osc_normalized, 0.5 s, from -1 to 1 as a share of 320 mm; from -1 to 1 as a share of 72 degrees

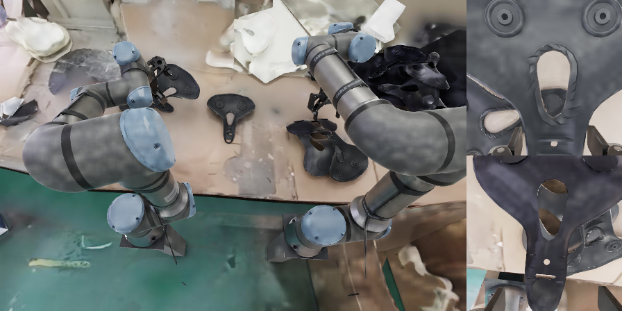R 403 -362 198, -51 -10 -85, 20 -98 0, 87. L 507 318 148, 28 -2 -96, -64 -75 -17, 66. Camera -172 -22 959, 46 1 -89, 6 -100 2

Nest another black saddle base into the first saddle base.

[0.000, 0.000, 0.000, 0.000, 0.000, 0.000, -1.00, -0.027, -0.329, -0.039, -0.038, 0.006, 0.191, 0.42]
